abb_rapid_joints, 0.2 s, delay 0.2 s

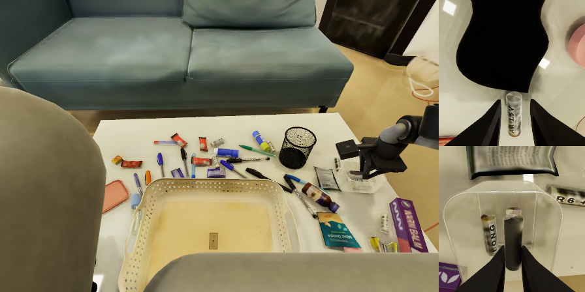R joints -47 80 -61 -113 -4 26 -60, 421 -344 41, -1 0 -100, 100 -8 0, 15. L joints -42 109 -76 -122 -55 -31 -29, 229 386 22, -1 0 -100, -55 84 0, 27. Torso joints 200. Base. Camera 65 61 521, 69 -1 -72, 0 -100 1
T_ROB_R: MoveAbsJ [-46.7,80.0,-60.9,-113.2,-4.1,26.1,-60.3], vmax, fine, tool0;
T_ROB_R: g_MoveTo 14.8;
T_ROB_L: MoveAbsJ [-42.5,108.6,-75.5,-121.9,-55.4,-30.6,-29.2], vmax, fine, tool0;
T_ROB_L: g_MoveTo 27.4;
Set_torso [200.0];
Set_base [0.0,0.0,0.0];

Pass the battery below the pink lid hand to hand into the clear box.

T_ROB_R: MoveAbsJ [-46.1,79.6,-60.9,-112.6,-4.3,26.1,-59.4], vmax, fine, tool0;
T_ROB_R: g_MoveTo 29.8;
T_ROB_L: MoveAbsJ [-41.8,107.8,-75.7,-121.3,-56.1,-29.7,-28.9], vmax, fine, tool0;
T_ROB_L: g_MoveTo 3.3;
Set_base [-0.2,0.0,0.0];
